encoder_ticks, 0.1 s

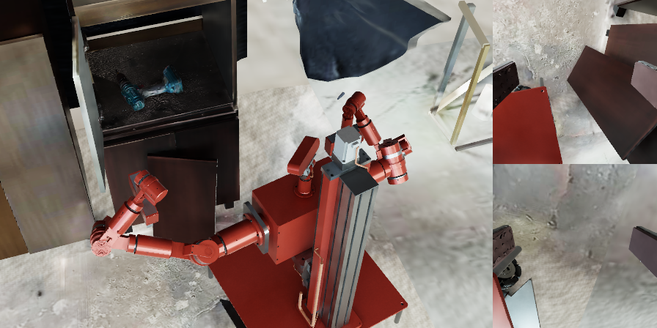R joints 141 -58 -102 -102 51 142 26, 369 -415 -338, 0 -1 -100, -1 -100 1, 94. L joints -34 33 -36 -113 -127 128 -158, 315 471 -39, 28 -4 -96, 96 -8 28, 94. Torso joints 120. Base. Head 33 13. Camera -1168 912 2032, 56 -32 -77, -49 -87 0
3650,1392,891,893,2629,3661,2344,94,1658,2418,1633,767,597,3509,245,94,120,0,0,2048,2422,2200

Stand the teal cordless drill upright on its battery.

3650,1392,891,893,2629,3661,2344,94,1658,2418,1633,767,597,3509,245,94,120,2,-10,2038,2421,2200
